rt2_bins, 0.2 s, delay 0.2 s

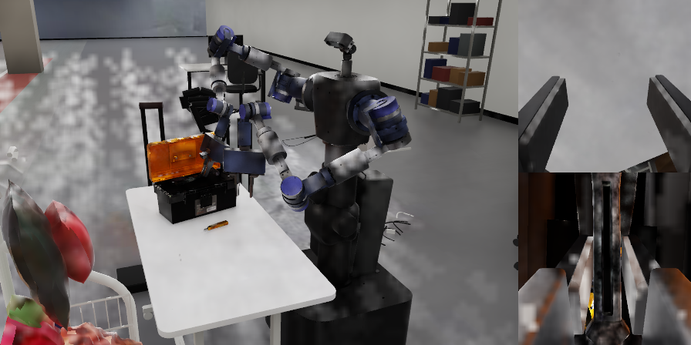R 501 -253 183, 38 -4 -93, 30 -94 16, 15. L 446 160 236, 4 8 -100, -82 57 1, 45. Camera 942 1674 901, -32 -88 -34, -94 34 0

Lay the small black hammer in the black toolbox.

0 127 130 105 141 132 128 255 128 128 128 128 128 128 124
